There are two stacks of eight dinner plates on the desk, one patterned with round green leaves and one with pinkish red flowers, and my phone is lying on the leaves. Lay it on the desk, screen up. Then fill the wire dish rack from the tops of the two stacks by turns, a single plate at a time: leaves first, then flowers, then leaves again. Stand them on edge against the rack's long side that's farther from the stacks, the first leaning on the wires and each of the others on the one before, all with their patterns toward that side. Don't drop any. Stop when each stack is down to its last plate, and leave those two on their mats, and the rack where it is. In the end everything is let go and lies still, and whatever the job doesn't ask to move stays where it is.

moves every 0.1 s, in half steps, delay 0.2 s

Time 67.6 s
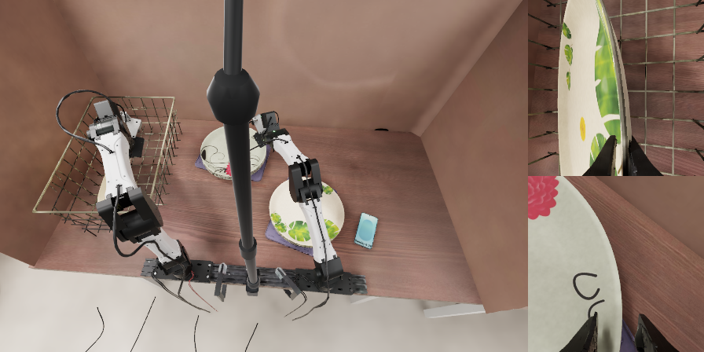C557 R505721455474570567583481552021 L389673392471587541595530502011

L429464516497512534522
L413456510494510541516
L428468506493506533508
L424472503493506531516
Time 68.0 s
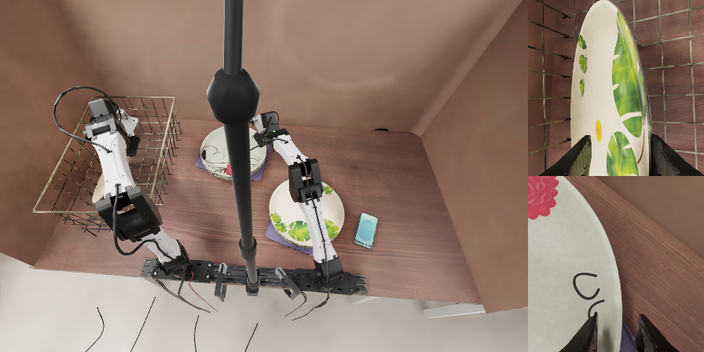C557 R505721455474570567583481552021 L383670394466583543592539497040

L418468503491506533515
L420470503493504531507
L418468501491504531515
L416466502491506529515
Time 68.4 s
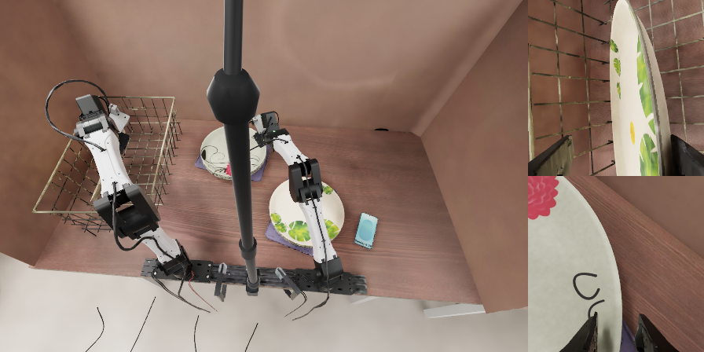C557 R505721455474570567583481552021 L373665395455577544584553493058

L420468503490506527508
L416472500488504527516
L414476500486504527516
L416482500486504525507
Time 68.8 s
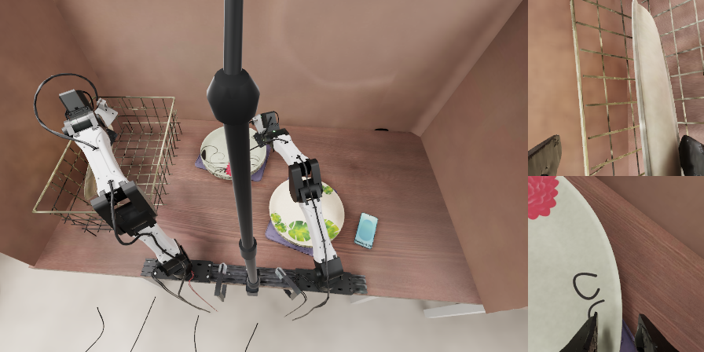C557 R505721455474570567583481552021 L362657396445570546575565490077

L412490500486504527500
L412486504489508529500
L440484505492508523500
L444486505492510521500
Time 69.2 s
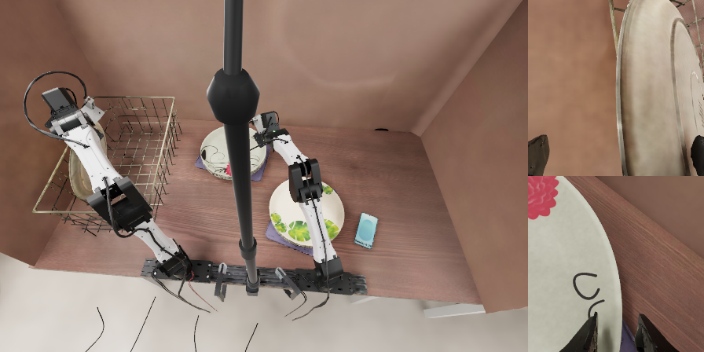C557 R505721455474570567583481552021 L348654395436563544564575486088

L447488509494510521500
L449490511496508518500
L457496510495508516500
L463500513495510514500
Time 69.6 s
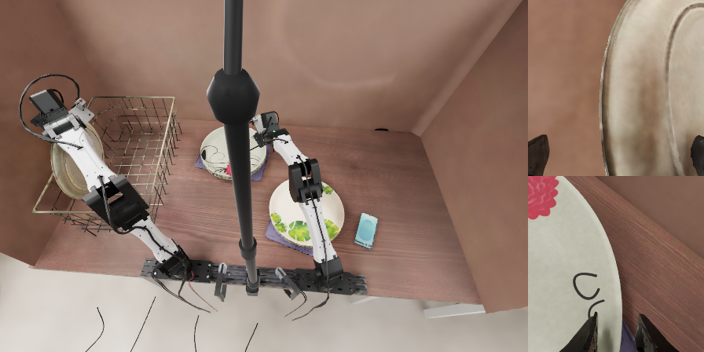C557 R505721455474570567583481552021 L338651394429556543554582482088

L467506511495508512500
L473516510495508507500
L483524514496508502500
L485530513496508500500
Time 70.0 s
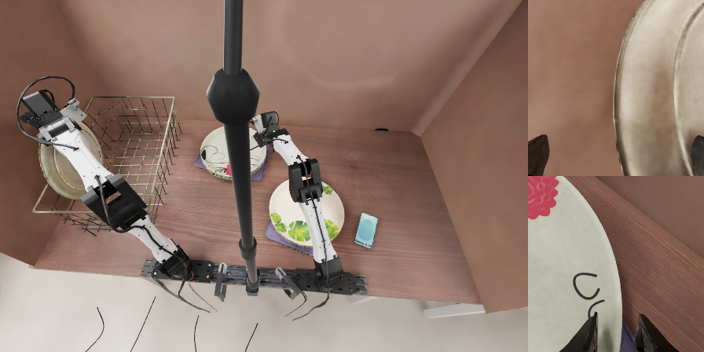C557 R505721455474570567583481552021 L332648394424548544544588480088

L485532513496508500500
L483532514496508500500
L483532516496508500500
L487534517496508498500
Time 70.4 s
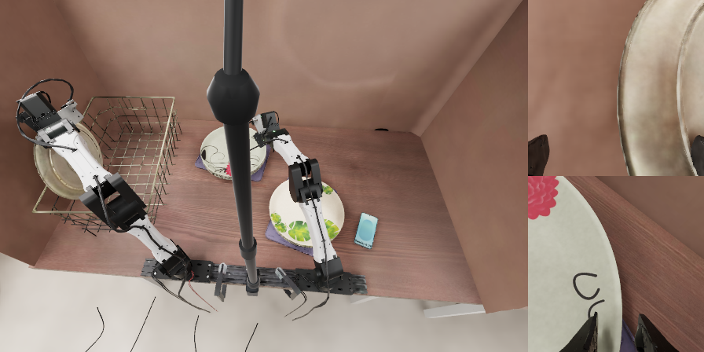C557 R505721455474570567583481552021 L329647394422545544539590479088

L493534517496508496500
L497534516497508494500
L499532516497506494500
L499530516499506494500
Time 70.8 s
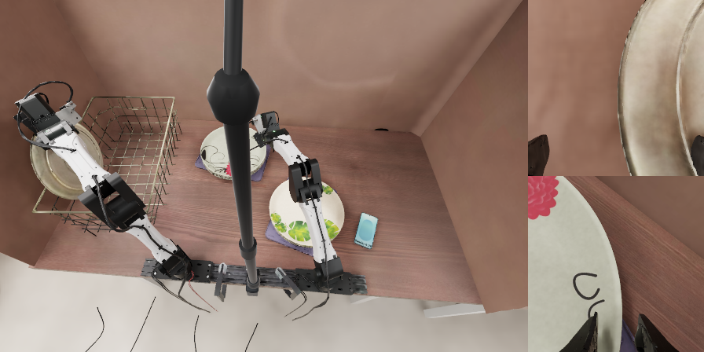C557 R505721455474570567583481552021 L327647394421543544536590477088

L501530516499506494500
L501530516499506494500
L501526516499506494500
L501516512500504496500
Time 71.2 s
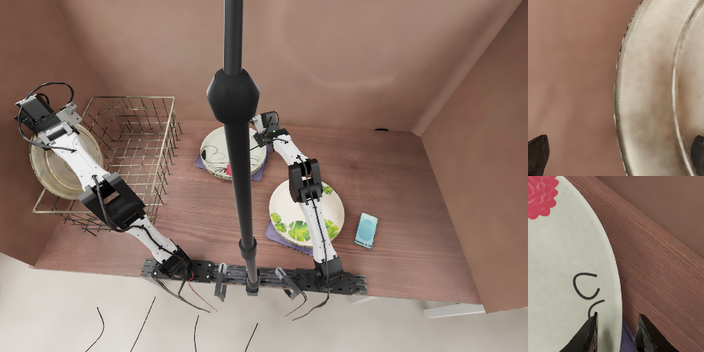C557 R505721455474570567583481552021 L326649394421543544536590477088

L503506508
L502498504
L502496502
L502498502
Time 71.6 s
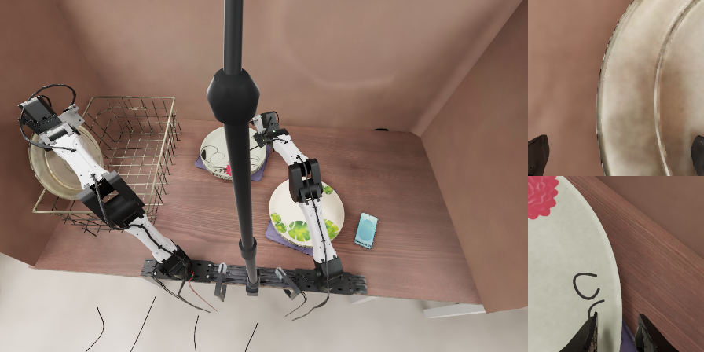C557 R505721455474570567583481552021 L326652395423545545538589475088

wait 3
R500504502 L517496490
R499510506 L532494479
R499518506 L571486465502506500500
R498522502 L607452456506514503500
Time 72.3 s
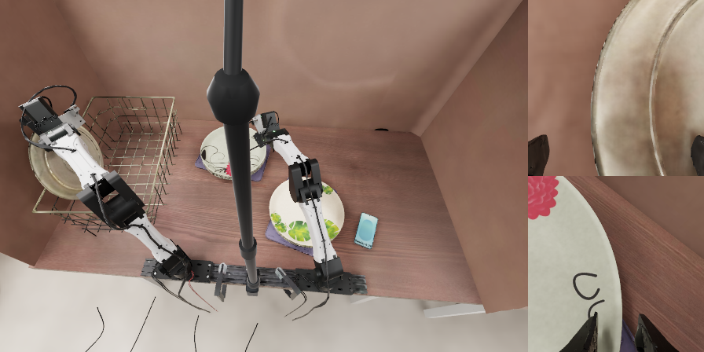C557 R505721456474570567583481552021 L327655395424547545539588474088

R500522500 L634430472509530507500
R500522500 L644432491509544507500
R500522496 L643458503504554504500
R501528492 L641480509500558502500
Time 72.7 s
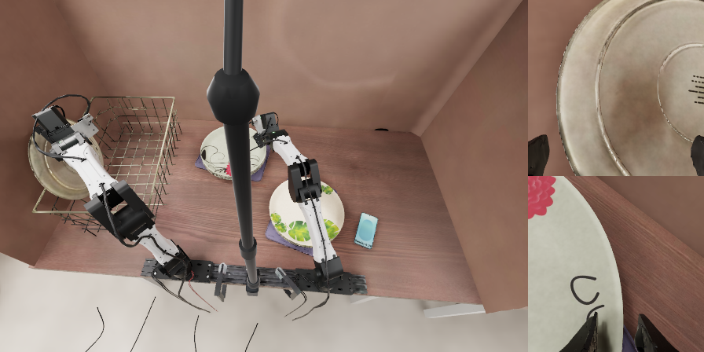C557 R505722457474569568583480552021 L341655389429549550539587471088

R495534486 L646490511498562500500
R486538481 L650486511498562500500
R480540474494500501500 L649480507498564502500
R471538468492500501500 L649478507500562502500
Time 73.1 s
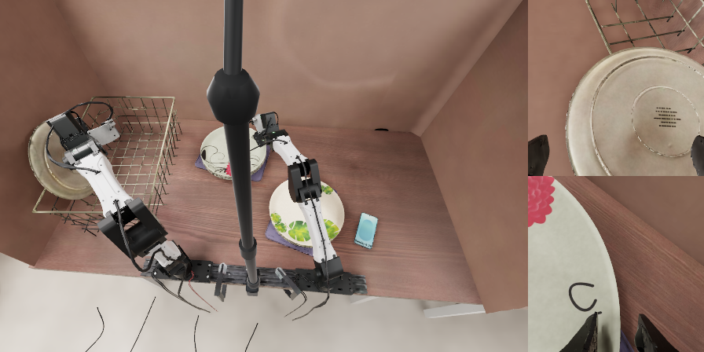C557 R504722457474568569583480551021 L362654390445550567532586461088

R469526467487502511500 L649482505500562502500
R467522463480500518500 L651486504500562502500
R460522459473498531500 L651492500500562502500
R452520456468494543500 L652498498502562502500
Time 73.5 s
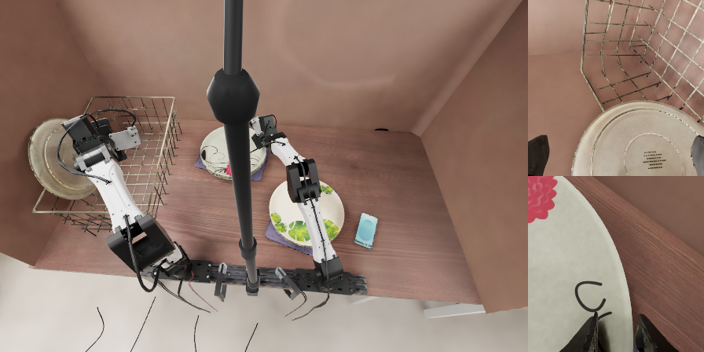C557 R503724457474567569585481550021 L384653391469553579520585451088

R446518455468492545500 L658514494502562502495
R446518455468492543500 L662526491500562500495
R444516457475492532500 L662548487500556500488
R440516457482492522500 L655564484500550500490
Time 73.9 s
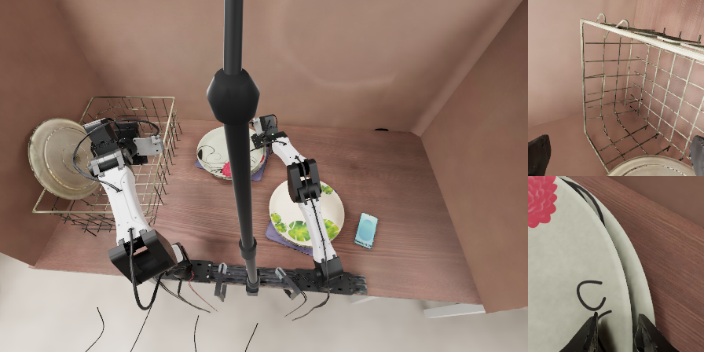C557 R500725454465569563587499549021 L407656392495554584505584446085

R440514457487492513500 L641584479502542500484
R436516456491492509500 L626596477502534500488
R444516459493492507500 L614608474500524500481
R459514464492492505500 L602614475498518500487
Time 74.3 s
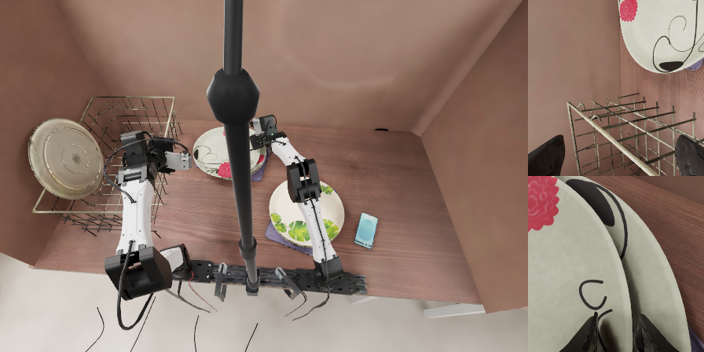C557 R496725452459569560587510548021 L432670391519554582491584446066

R481504472490494503522 L577618481498510500486
R498496480490494503522 L555620487496504500492
R499474486494494503512 L526614494496500500495
R495450494500496504500 L506612499492496501500
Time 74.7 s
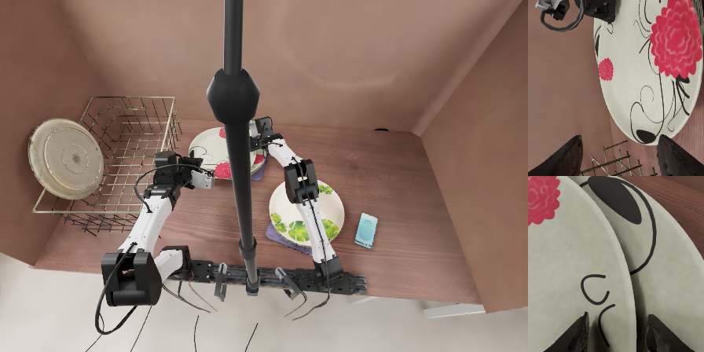C557 R492727449457570557586512549037 L450690388531553579483585450045

R515430489502496504500 L494596501492496501500
R537414483507496505500 L490580503494496501500
R564402470507496505500 L490558503
R583386466510498505500 L490546501
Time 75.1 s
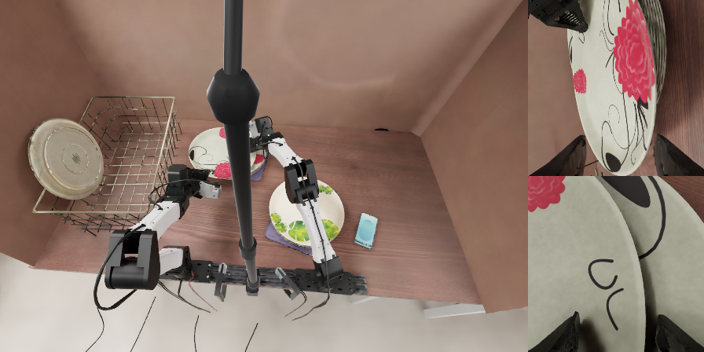C557 R493727446457573553586514550044 L453707389532554578483584449043

R599394461510498505491 L490526499
R606414450508496503491 L492512499
R609436440506494503488 L494502499
R611446438506492503492 L494498499
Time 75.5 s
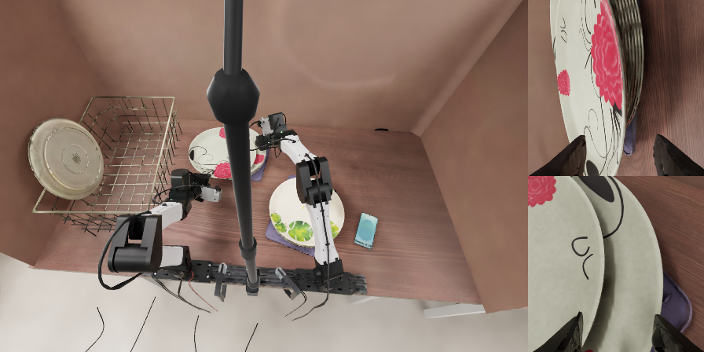C557 R507716441457572554586515548038 L452714389532555577483583447043

R609446436506492503489 L494500499
R605444436508490503492 L496500498
R564450452510490503500
R525460468508490503500
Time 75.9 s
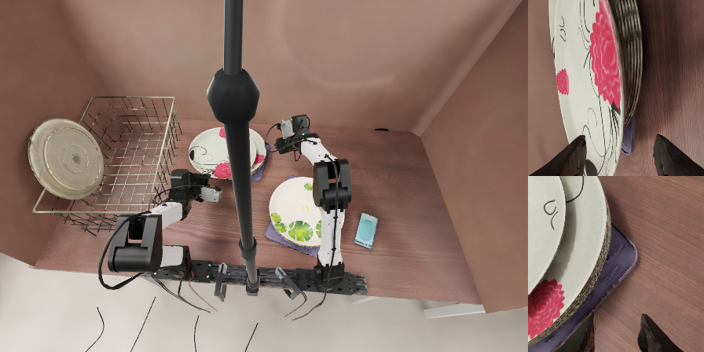C557 R527712433458573554587516547022 L452715389531555577483583447043

R498472476506490501500 L498496502
R488478479504490502500 L498496500
R490478479504492502500 L498496500
R490478481504494502500 L500496502
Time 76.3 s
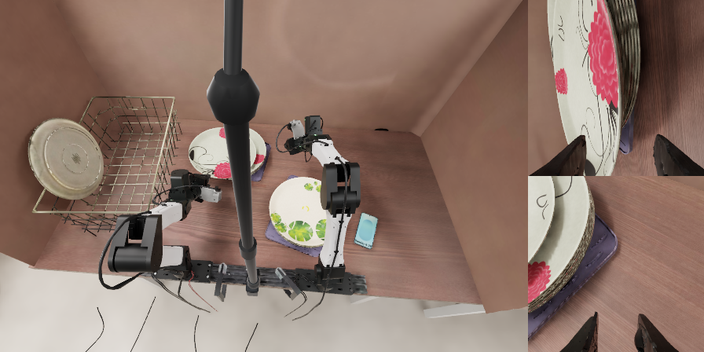C557 R534708431457571555586515548021 L452715389531555577483583447043

R493478485504496502500 L500496502
R495482492
R496492496 L500496502
R496502498
